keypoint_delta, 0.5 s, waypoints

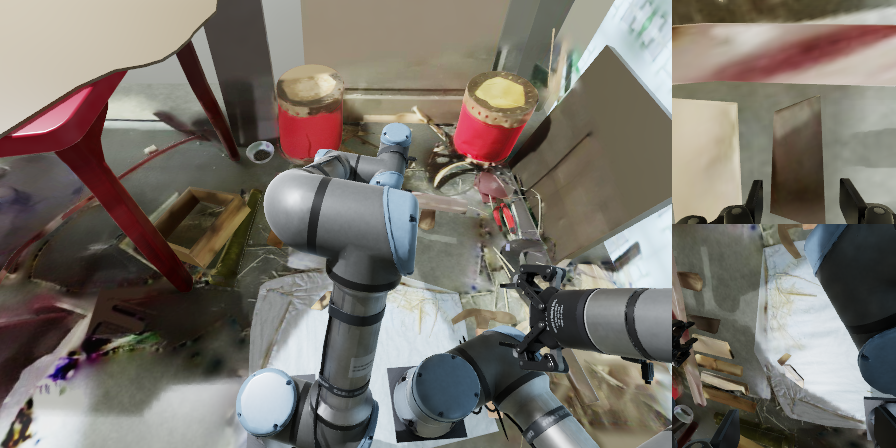R 259 573 194, -32 88 35, -14 32 -94, 88. L 138 939 674, 0 100 0, 97 0 -24, 55. Camera 1006, -2 84 55, 100 2 0

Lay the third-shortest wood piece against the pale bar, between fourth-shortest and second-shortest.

R500500500501498504499501496 L500493500504500499496500501
